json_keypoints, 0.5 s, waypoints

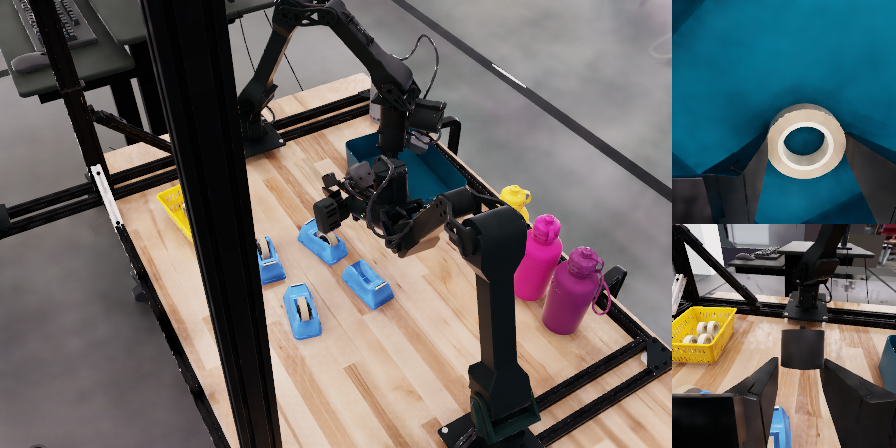R 8 67 153, -15 96 -24, 99 16 1, 25. L 219 182 19, 1 1 -100, -66 -75 -1, 51. Camera -449 -754 981, 35 62 -70, 87 -49 0
{"right": {"points": [26.6, -48.1, 181.9, -14.0, 63.3, 152.6, 30.5, 70.5, 152.9]}, "left": {"points": [217.5, 180.7, 139.1, 195.4, 155.2, 18.7, 242.2, 207.9, 19.5]}}

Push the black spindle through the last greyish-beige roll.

{"right": {"points": [26.5, -48.1, 182.1, -8.4, 64.2, 152.6, 24.8, 69.5, 152.9]}, "left": {"points": [216.7, 180.7, 164.3, 198.3, 159.4, 44.1, 236.9, 203.1, 44.6]}}
